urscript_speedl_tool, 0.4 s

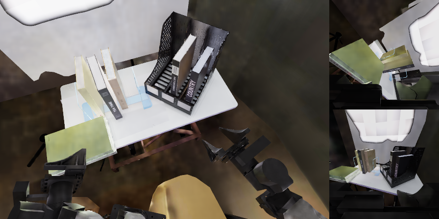R 165 579 184, -57 8 82, 82 0 57, 74. L -269 584 110, -25 33 91, 42 -81 41, 74. Camera 744, 0 90 44, 100 0 0

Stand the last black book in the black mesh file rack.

speedl(in_tool([0.000, 0.000, 0.000, 0.00, 0.00, 0.00]), a=5) # right
rq_move(0) # right
speedl(in_tool([-0.068, 0.104, 0.067, -0.02, 0.19, 0.88]), a=5) # left
rq_move(0) # left
